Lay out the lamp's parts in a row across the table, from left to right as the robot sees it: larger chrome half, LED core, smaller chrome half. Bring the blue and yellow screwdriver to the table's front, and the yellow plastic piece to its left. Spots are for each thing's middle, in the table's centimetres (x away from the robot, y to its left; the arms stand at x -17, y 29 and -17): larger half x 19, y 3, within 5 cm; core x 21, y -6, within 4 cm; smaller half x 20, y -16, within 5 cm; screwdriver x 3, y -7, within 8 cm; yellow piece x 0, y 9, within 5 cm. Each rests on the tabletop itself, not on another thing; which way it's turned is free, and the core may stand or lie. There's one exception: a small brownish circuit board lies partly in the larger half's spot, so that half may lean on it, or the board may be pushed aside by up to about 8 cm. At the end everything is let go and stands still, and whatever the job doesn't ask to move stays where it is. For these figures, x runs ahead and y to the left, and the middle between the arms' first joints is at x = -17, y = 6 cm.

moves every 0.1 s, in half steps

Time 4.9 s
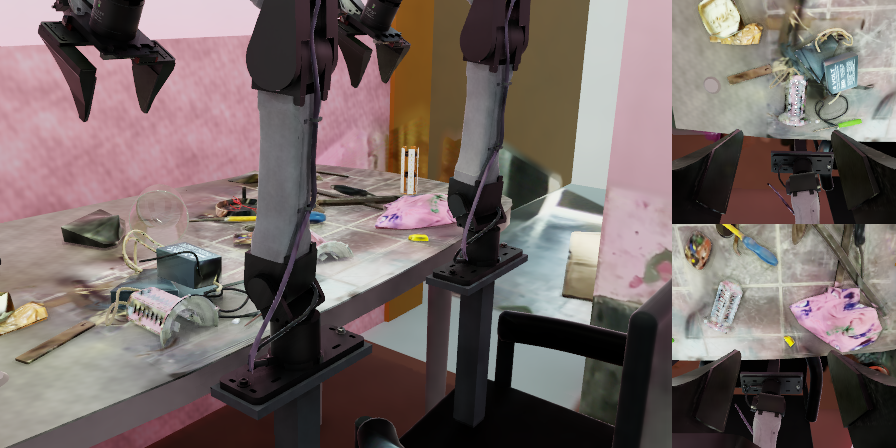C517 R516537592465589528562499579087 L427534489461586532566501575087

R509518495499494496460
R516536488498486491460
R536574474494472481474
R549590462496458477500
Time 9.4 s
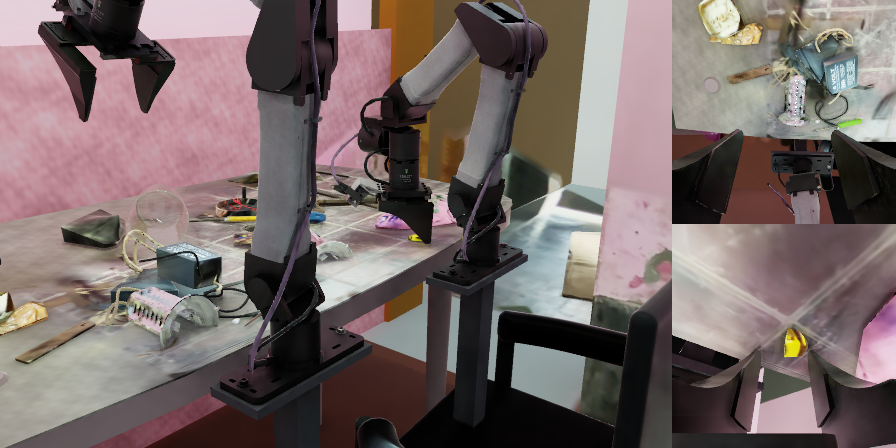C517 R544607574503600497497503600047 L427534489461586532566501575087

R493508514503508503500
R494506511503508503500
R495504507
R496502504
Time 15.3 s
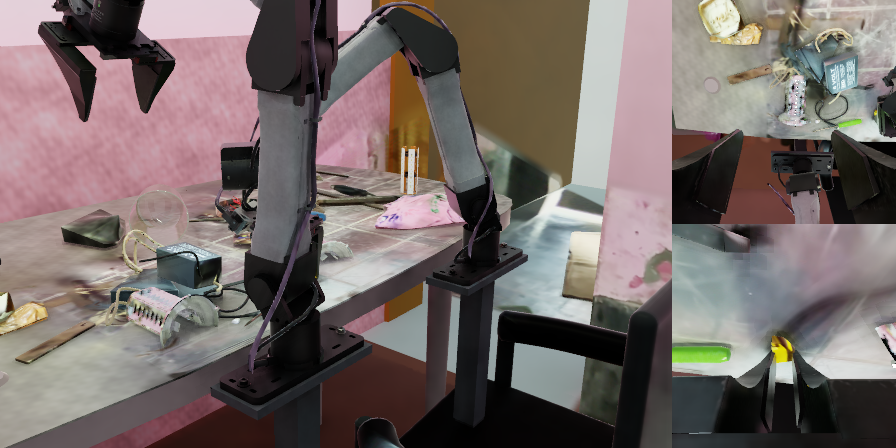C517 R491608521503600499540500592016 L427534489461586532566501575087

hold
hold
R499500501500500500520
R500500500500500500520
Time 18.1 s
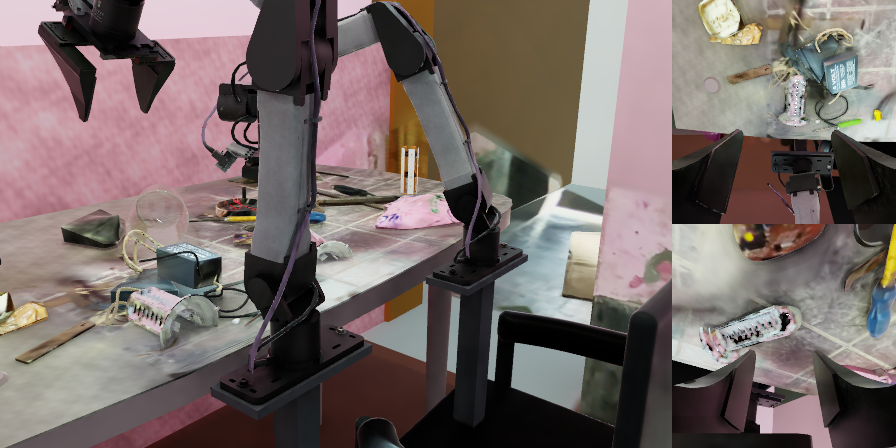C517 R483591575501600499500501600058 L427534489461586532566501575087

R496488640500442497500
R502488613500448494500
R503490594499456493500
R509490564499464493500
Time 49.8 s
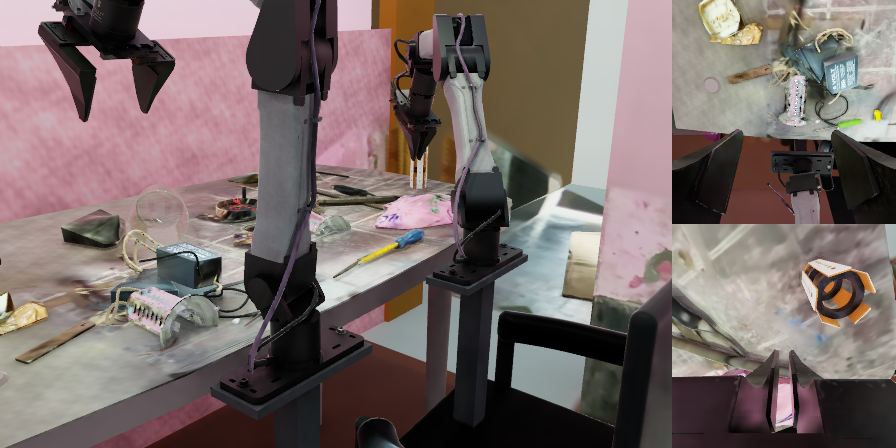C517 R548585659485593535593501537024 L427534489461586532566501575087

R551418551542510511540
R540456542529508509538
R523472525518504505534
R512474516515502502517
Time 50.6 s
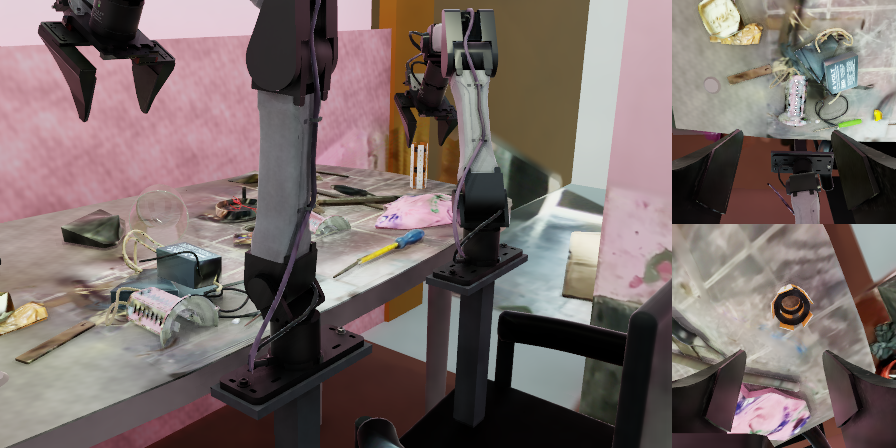C517 R552582665483587546594500534077 L427534489461586532566501575087

R511476506510502502500
R510472505510502502500
R507470505508500501500
R501478501506500500500
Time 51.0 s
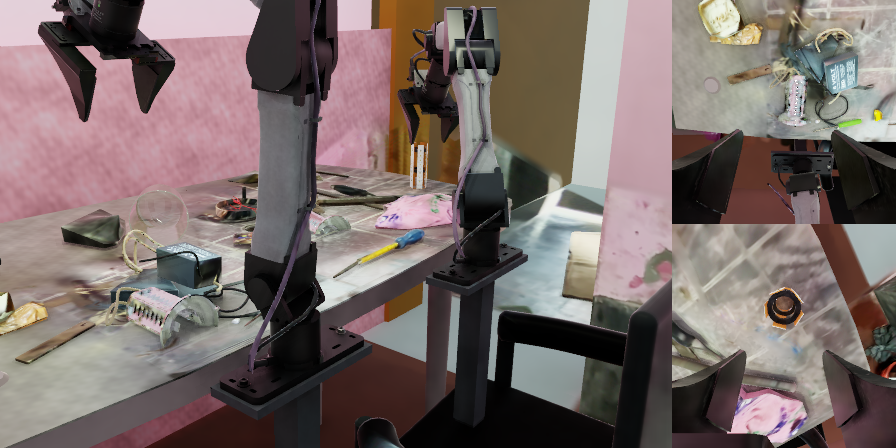C517 R554579666483585549594500533077 L427534489461586532566501575087

R497492500
R497504500
R499506499
R499506499
R499506499
R499506499
R499506499
R499506499
R500506500
R500506500
R500506500
R496522511
R493540522499498499500
R491552532
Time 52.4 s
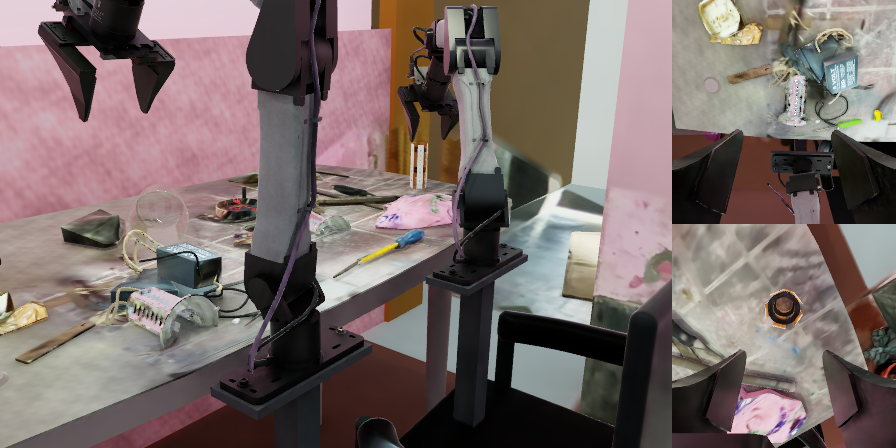C517 R554579666483585550594499533077 L427534489461586532566501575087

R492562539499496499500
R489560539
R488546538
R486534539
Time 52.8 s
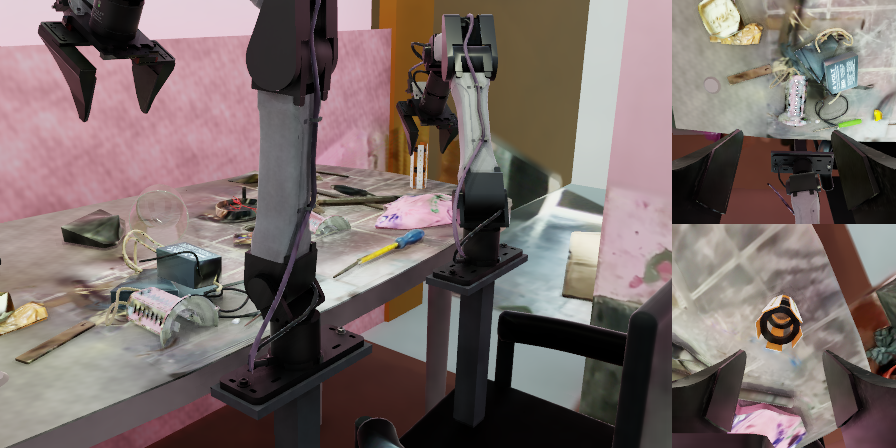C517 R554587669483586547594500534077 L427534489461586532566501575087

R483530539506498500500
R482534537
R481538533
R481532527
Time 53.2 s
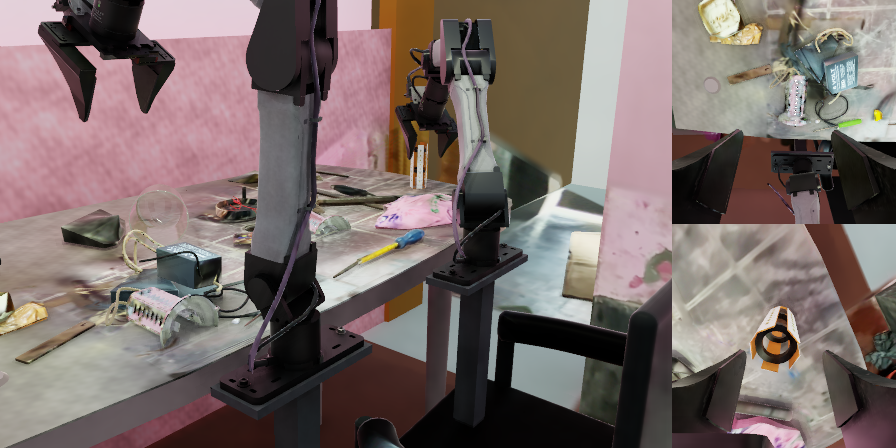C517 R553590672483586548594500534077 L427534489461586532566501575087

R483522523
R485514519
R486512518
R486512515
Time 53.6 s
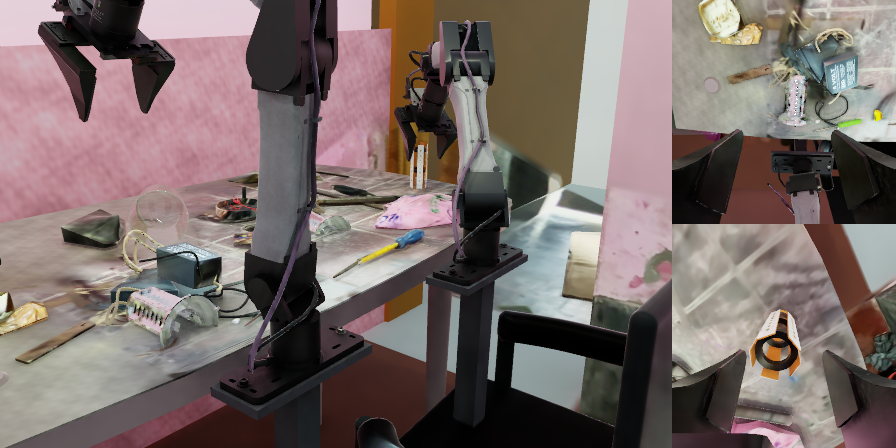C517 R553591673483586549594500534077 L427534489461586532566501575087

R486514515
R489514512
R493510507
R500504503
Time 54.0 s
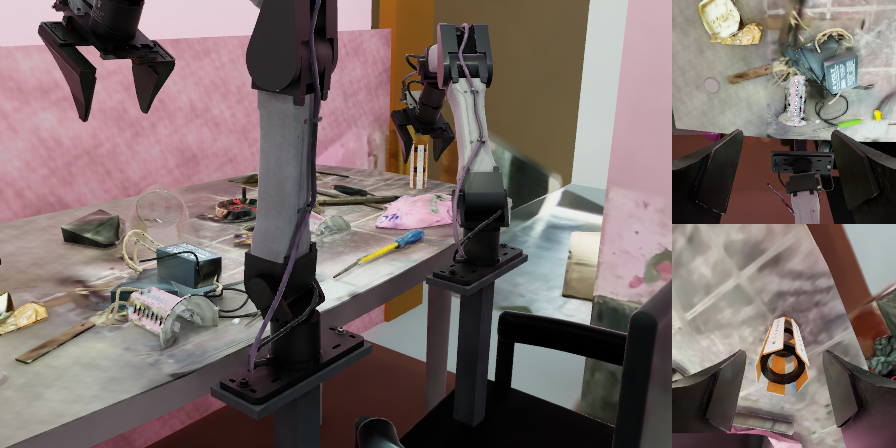C517 R551593675482586549594499535077 L427534489461586532566501575087

hold
R503498500
R503498500
hold
hold
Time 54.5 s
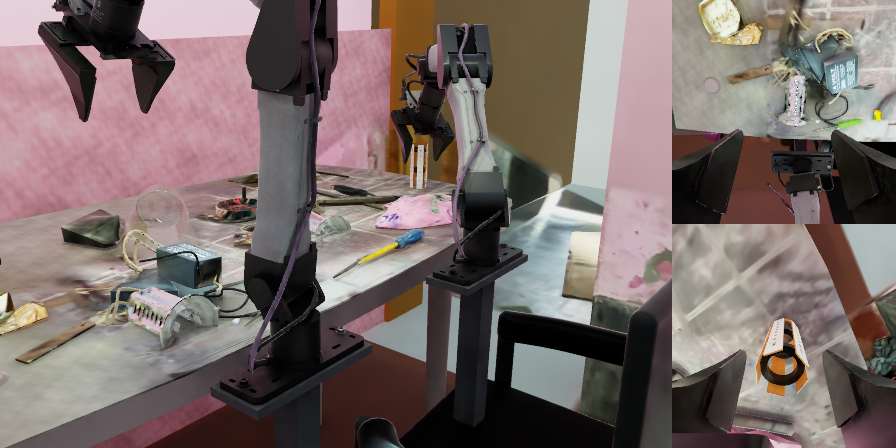C517 R551593675482585549593499535077 L427534489461586532566501575087

R501500499500502500460
R501500499500502500460
R501500499500502500460
R501500499500502500462
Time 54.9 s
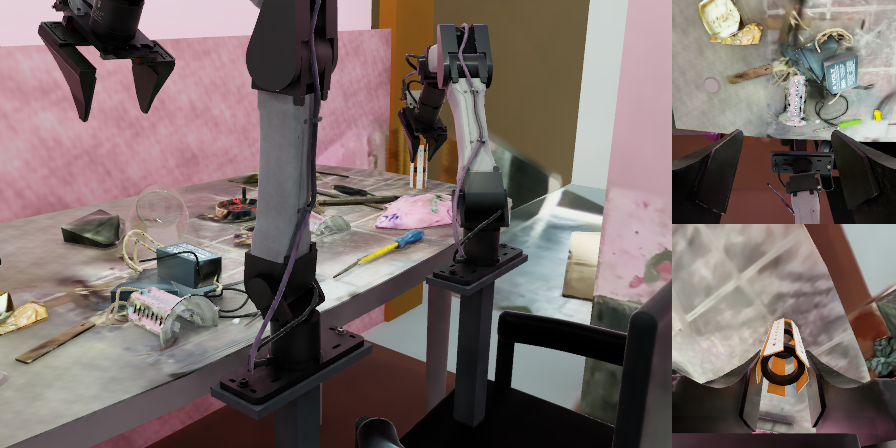C517 R551593675482585549594499535038 L427534489461586532566501575087

R501500499500502500462
R501500499500500500462
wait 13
R501482489
R500462479
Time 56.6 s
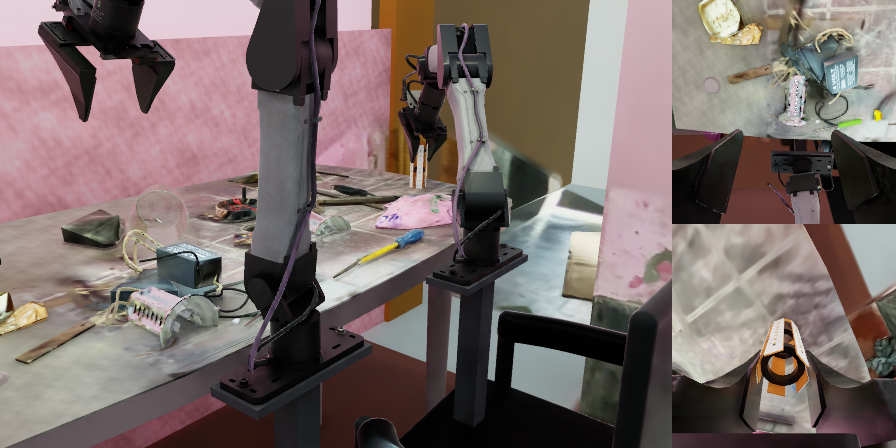C517 R551593675482585549594499535038 L427534489461586532566501575087

R495424459
R492388440
R474370419500496500490
R455370404503492500490
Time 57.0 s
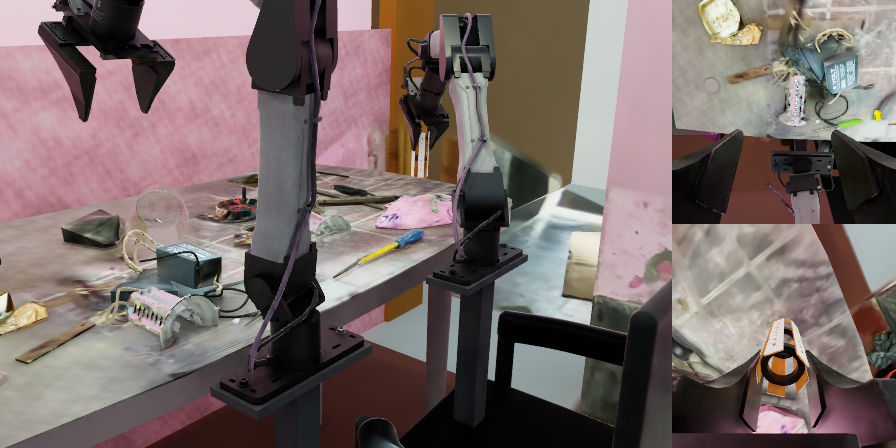C517 R550582669482585549593499536038 L427534489461586532566501575087

R424410383501484501490
R402450371497480500490
R395478369496478501490
R394482380501478501490
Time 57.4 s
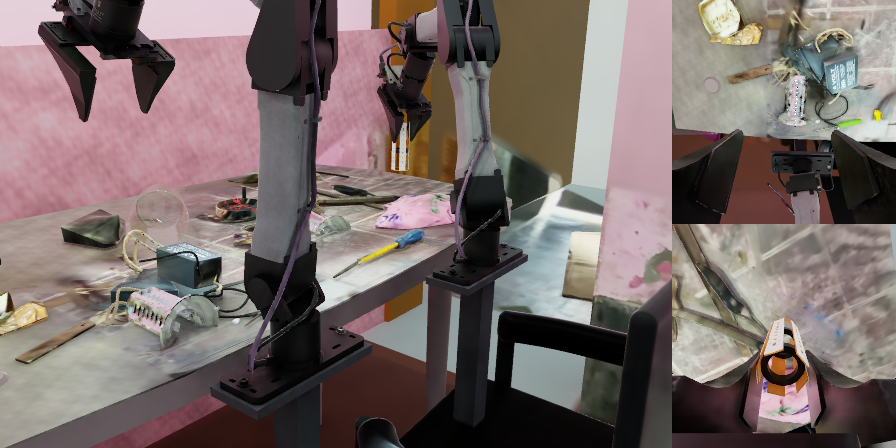C517 R535576647476587543588501548038 L427534489461586532566501575087

R398474390507480502490
R399466397511482504490
R397462402512482505490
R397468399510482505490
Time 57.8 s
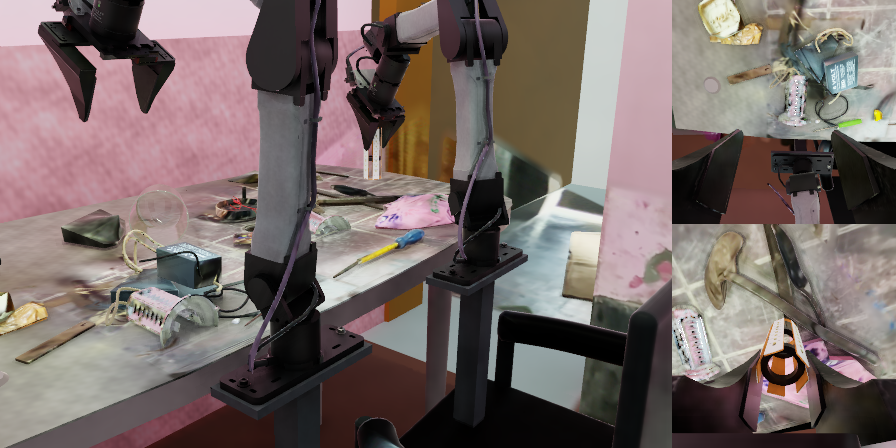C517 R519575628470587539580500561038 L427534489461586532566501575087

R399472397508484503490
R399476395507484505490
R403476394507486505490
R403476394507486505490
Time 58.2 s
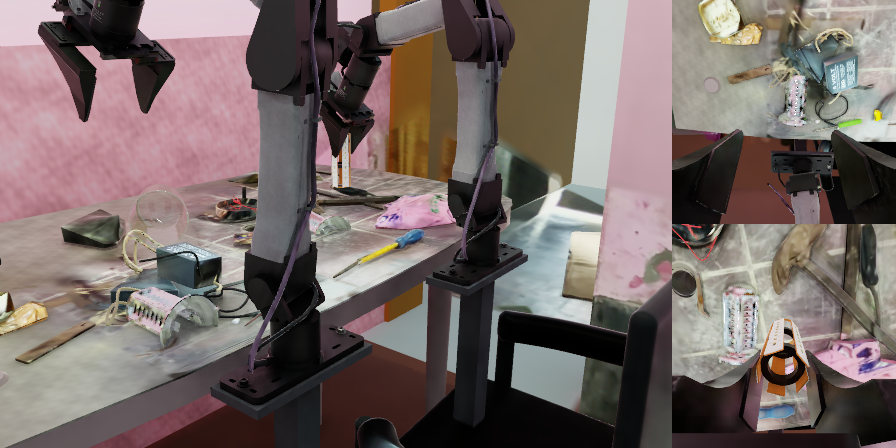C517 R502575609465587534569500572038 L427534489461586532566501575087

R404476395507488505490
R403478394505488506490
R406480396505490506490
R408480399505490506490
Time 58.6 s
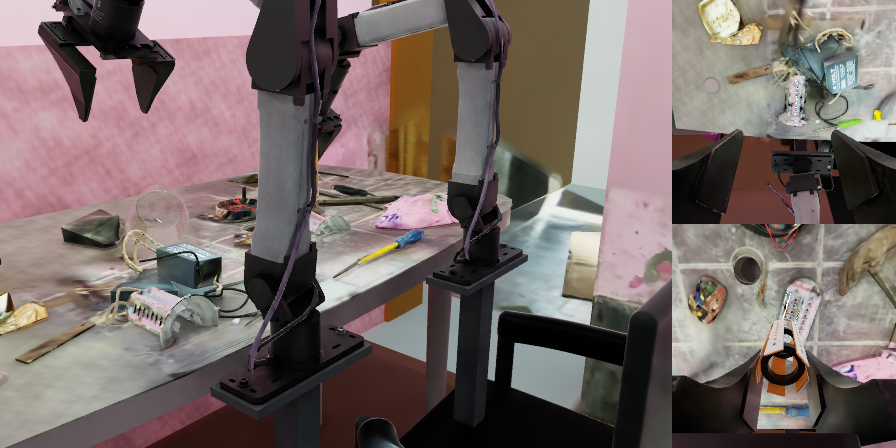C517 R486575590460587530559499581038 L427534489461586532566501575087

R420496416505492506490
R428512433505496506490
R447540464504502504490
R464566484
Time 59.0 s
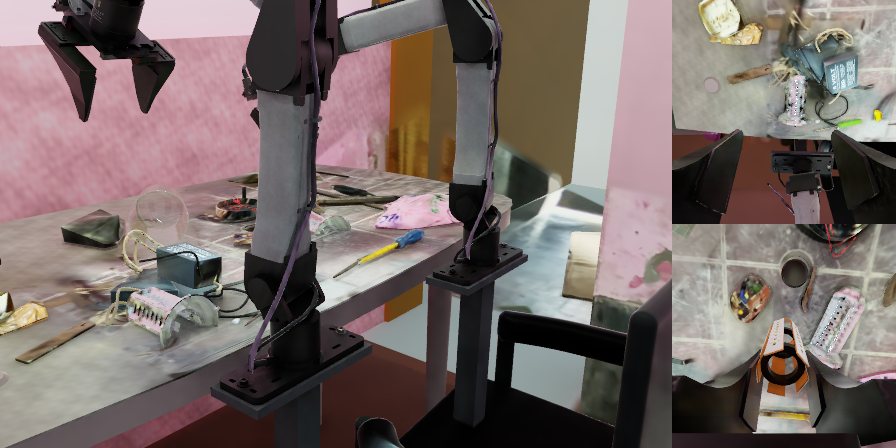C517 R476578577457586528553499585038 L427534489461586532566501575087

R482566497501506501490
R483548505503506503490
R478518506504504507490
R477502507504504507490
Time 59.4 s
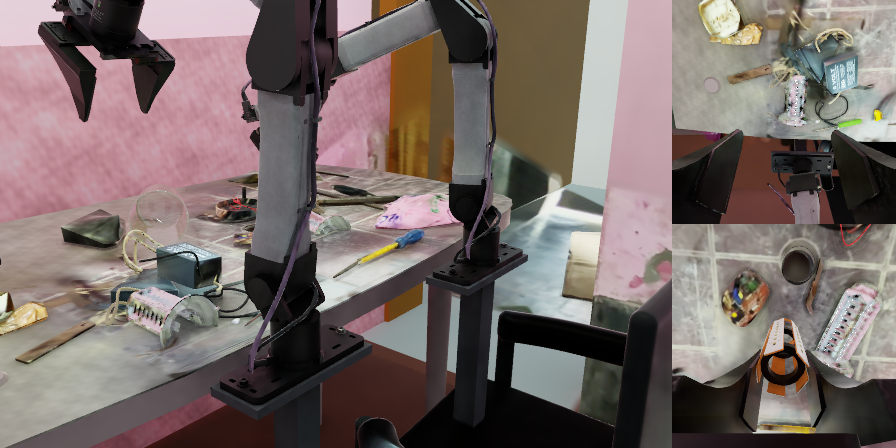C517 R476586577458586528554499584038 L427534489461586532566501575087

R483498505504504504490
R487500503
R490502501
R490502501
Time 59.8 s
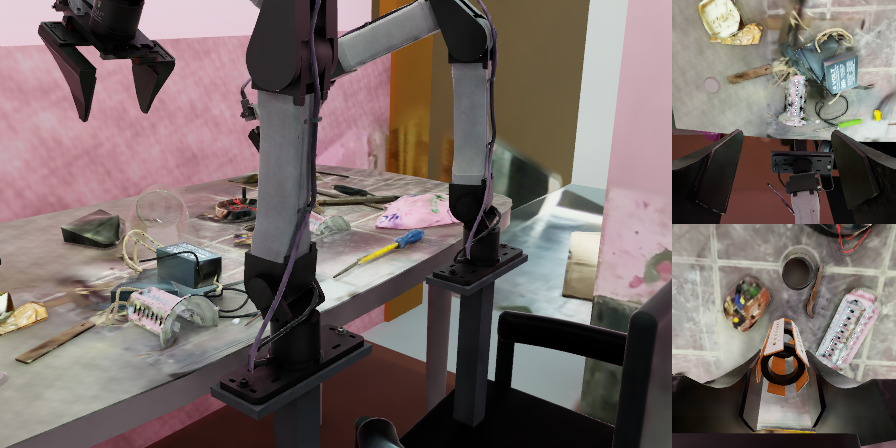C517 R475586577457585529554499584038 L427534489461586532566501575087

R493500501
R494496502
R494494502
R494492502
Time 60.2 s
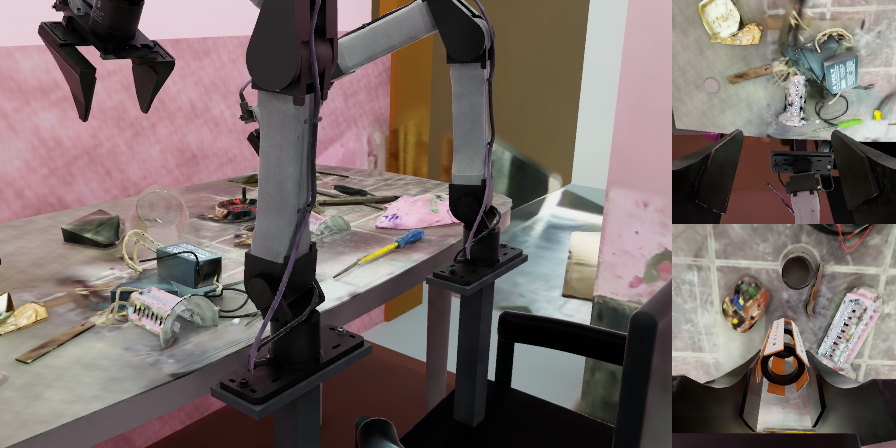C517 R475587577458586530555498583038 L427534489461586532566501575087

R494492502
R496492501
R496492501
R496494501
R497496500
